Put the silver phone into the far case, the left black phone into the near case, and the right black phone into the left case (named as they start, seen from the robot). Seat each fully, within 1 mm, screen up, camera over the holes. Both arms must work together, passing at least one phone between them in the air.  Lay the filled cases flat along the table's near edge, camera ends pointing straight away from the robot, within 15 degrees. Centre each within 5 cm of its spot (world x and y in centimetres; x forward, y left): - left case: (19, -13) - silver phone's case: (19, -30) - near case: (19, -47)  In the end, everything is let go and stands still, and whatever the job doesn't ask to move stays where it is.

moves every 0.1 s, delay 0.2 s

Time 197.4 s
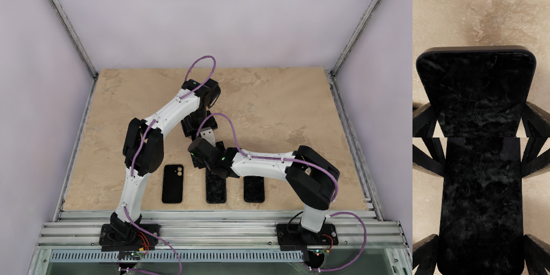C560 R495719362478572566595500532071 L490718376500600499596500529071

R500500501501500500518 L499502501
R500499501501500500518 L499501502
R500499501501500500517 L498501501
L499498501
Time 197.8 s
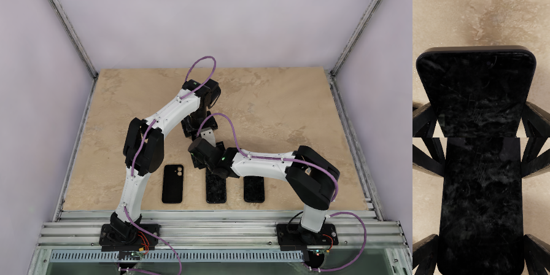C560 R495720362478572566595500531079 L491718376500600498596501529071

R502502500 L500493501
R502503499 L500492501
R506501487 L500492501
R510499474 L500492500
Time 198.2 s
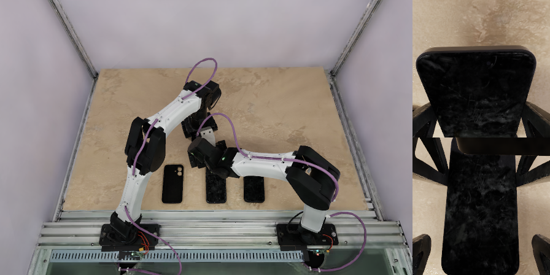C560 R495719362477571567595501531088 L490720376498600497595503530071

R518499467498501498500 L500493500
R521498463496501498500 L500493500
R530503466489505495500 L500493500
R541509468482508492500 L500493500
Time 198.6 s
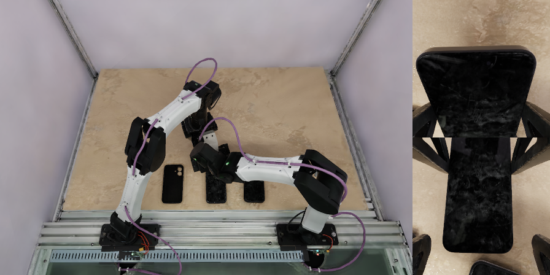C560 R498716355476570567595502532088 L490720376498600497595503530071

R548514470476510490500 L494496488
R552517469472511490500 L488500476500501500490
R548516471472510491500 L483503465498504500490
R544514475473509492500 L484503463498507498490
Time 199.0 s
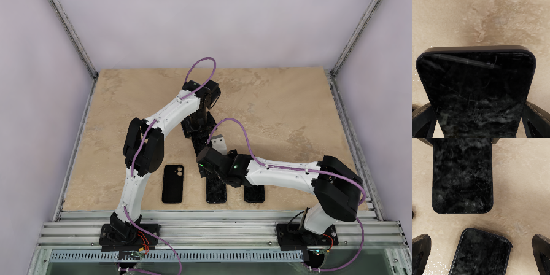C560 R508715348483580558597501526088 L488719373499600498595502530071

R539512477475508494500 L485504464499509497490
R526508480481505496500 L492506476499509497490
R524506481482505497500 L493507475498510497490
R524505481481505497500 L494508472497511496490
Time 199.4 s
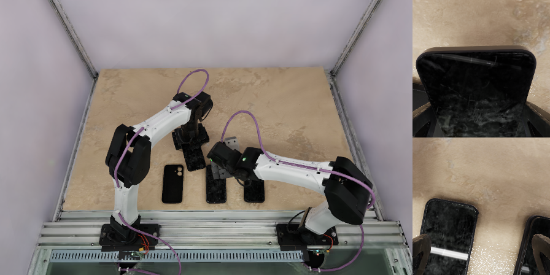C560 R520718344493590543599500517088 L481719360497600496596504526071

R529506481479507497500 L488512462495513497490
R525505483482506497500 L491508469495511497490
R524504481481505497500 L492506471495511496490
R525504479480505498500 L491508469495511497490
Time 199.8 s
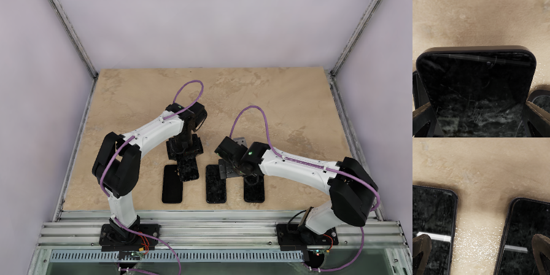C560 R527719342496595532599500512088 L476720350498600495598503519071

R528504479479506498500 L488512463494512498490
R523502481482504498500 L491510469494511498490
R523503479482503498500 L494509477495510498490
R522504478481502498500 L494510482495509498490
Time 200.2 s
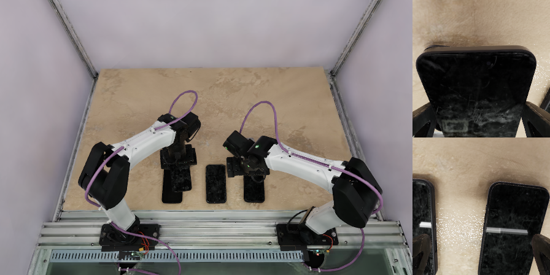C560 R533719341498598521600501504088 L471721341498600493599502511071

R524504479481503498500 L493513482494508499490
R522504479482502498500 L493511483494507499490
R517503479484501498500 L497509488495506498490
R511503480486499498500 L498510492496505498490
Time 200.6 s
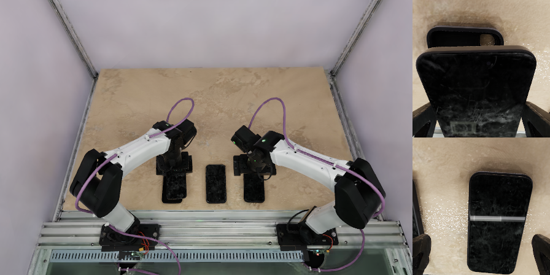C560 R539720339498599512600502500088 L468723337499600492600502506071

R508503482489499498500 L498511495496505498490
R506502484490499498500 L497513497495504499490
R505502486491499498500 L496513498495504499490
R505502486491499499500 L495513499495503499490
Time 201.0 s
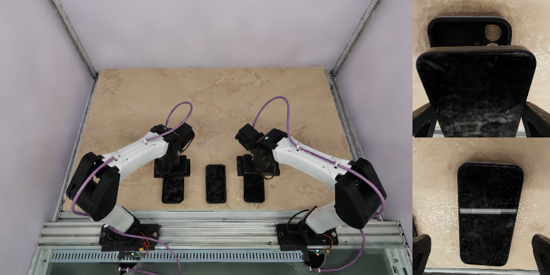C560 R540720338499600507600502500088 L467724335499600492600501503071

R505502487492500499500 L496513499495503499490
R504502489493500499500 L498511498495503499490
R503502492495500499500 L500509498495502499490
R501502495497500499500 L500508497495502499490
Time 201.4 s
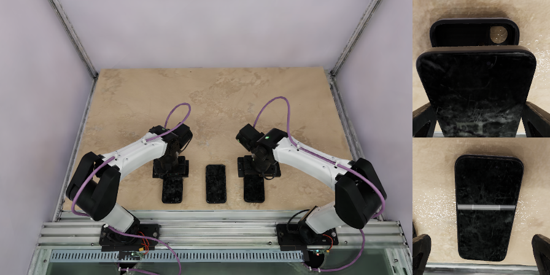C560 R541720335499600503600501500088 L466726336499600492600501501071

R501501498 L499508497495501500490
L499508496495501500490
L499508497495501500490
R499501501 L500507497496501500490
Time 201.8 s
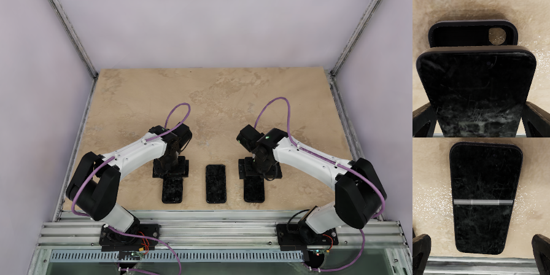C560 R542720334499600500600501500088 L466726336500600492600500501071

R499501502 L500505497497501500490
L500502498
R499500502
R499500502
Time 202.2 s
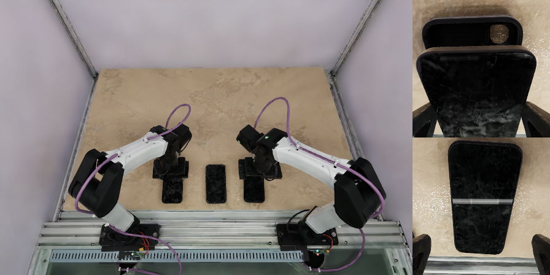C560 R542720334500600499600500500088 L466728335500599488600500499071

R499499502
R499499502
R499507500501502500460
R500514498501504500460
R500521497501505500460 L499501503
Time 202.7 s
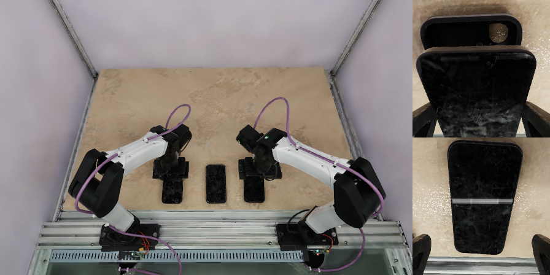C560 R542720334500600499600500500080 L466728335500599488600500499071

R502527496500505499483 L498501505
R502524497500504499490 L498502508500499501490
R501519499 L498502510
R500514500 L500501509
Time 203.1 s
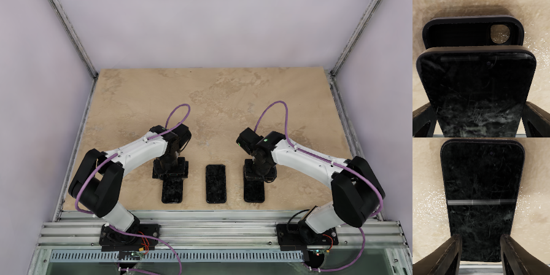C560 R542725333500600499600500497033 L465728335500599488600500500071

R500513499 L502499509
R502514497 L503499508
R503515496 L503502508
R503516496 L503504507
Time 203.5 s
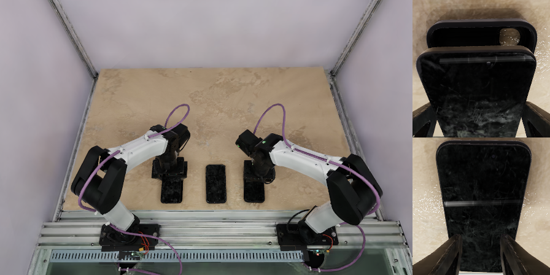C560 R541728334499600500600501496032 L464729335499599486600501501071

R503517496 L503505506
R502517497 L501506504
R502514497 L500505503
R502513497 L500504501
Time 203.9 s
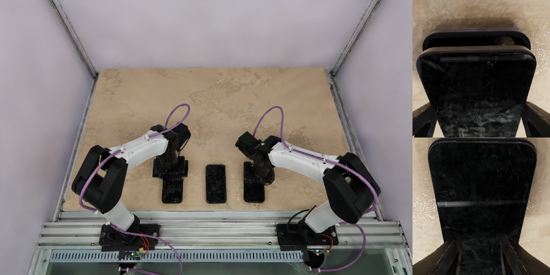C560 R542731334500600499600500496032 L465730337500599487600500500071

R502515497 L500503501
R502518497 L500504501
R502519497 L499504501
R502518496 L499503501
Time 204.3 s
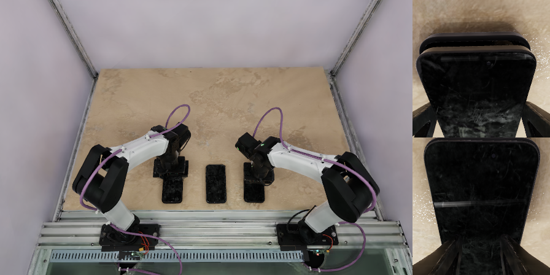C560 R542731334500600500600500496032 L465731337500599488600500500071

R502517496 L500502501
R503516496
R503515496
R503515496
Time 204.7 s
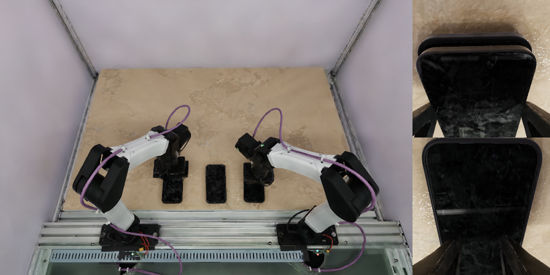C560 R542732334499600500600501496032 L465732337500599488600500500071

R503515496
R503513496
R503513496
R503513496
